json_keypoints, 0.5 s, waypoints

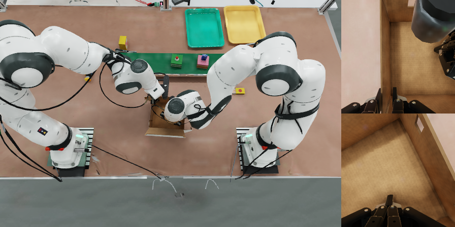R 109 -25 16, 12 6 -99, -51 -85 -11, 0. L 230 46 78, 1 -18 -98, -100 8 -3, 20. Camera -224 -12 1124, 33 -2 -95, -1 -100 1
{"right": {"points": [94.8, -32.6, 135.2, 114.1, -16.9, 17.4, 104.0, -34.0, 15.2]}, "left": {"points": [228.4, 66.9, 196.5, 210.2, 47.2, 77.9, 250.0, 44.1, 79.0]}}

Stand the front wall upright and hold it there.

{"right": {"points": [90.9, -33.7, 127.4, 108.8, -19.1, 9.3, 98.7, -36.2, 7.3]}, "left": {"points": [228.6, 65.1, 194.5, 211.2, 45.0, 76.0, 249.0, 42.2, 76.9]}}
